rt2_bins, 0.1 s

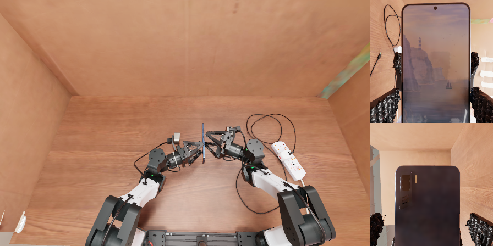R 374 -25 224, 41 91 -1, -3 0 -100, 93. L 334 9 224, 40 -91 -2, 3 -1 100, 75. Camera 70 56 934, 47 2 -88, 1 -100 -2

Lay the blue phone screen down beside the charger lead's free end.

0 128 130 128 128 128 128 0 129 128 129 128 127 129 159
